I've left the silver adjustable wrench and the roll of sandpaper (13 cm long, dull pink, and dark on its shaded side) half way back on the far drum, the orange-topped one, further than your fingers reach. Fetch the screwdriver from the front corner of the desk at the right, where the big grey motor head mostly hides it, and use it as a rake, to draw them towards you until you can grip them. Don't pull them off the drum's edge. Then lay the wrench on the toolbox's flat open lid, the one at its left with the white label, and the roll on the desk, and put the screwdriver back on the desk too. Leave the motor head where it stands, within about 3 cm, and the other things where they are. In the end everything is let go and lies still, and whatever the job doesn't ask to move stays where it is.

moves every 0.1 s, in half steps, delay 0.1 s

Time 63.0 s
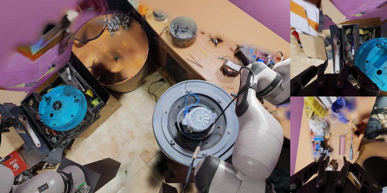C576 R625742323508598517458519411056e551649217 L279776273496600506580500560060e349619252

done
